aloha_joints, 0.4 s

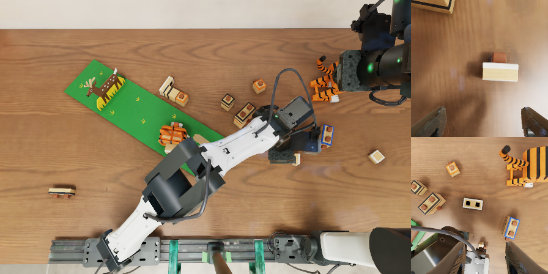R joints 1 92 112 -83 -1 -2, 347 -252 339, 45 0 -89, 2 -100 1, 33. L joints -55 134 105 -38 18 38, 271 -214 54, -4 -47 -88, -100 10 -1, 60. Camera 65 33 784, 33 -1 -95, -1 -100 0
[-0.963, 2.341, 1.835, -0.667, 0.318, 0.663, 0.65, 0.023, 1.614, 1.951, -1.446, -0.013, -0.028, 0.35]

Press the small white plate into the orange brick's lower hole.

[-0.982, 2.360, 1.840, -0.659, 0.345, 0.680, 0.65, 0.026, 1.567, 1.955, -1.445, -0.016, -0.011, 0.36]
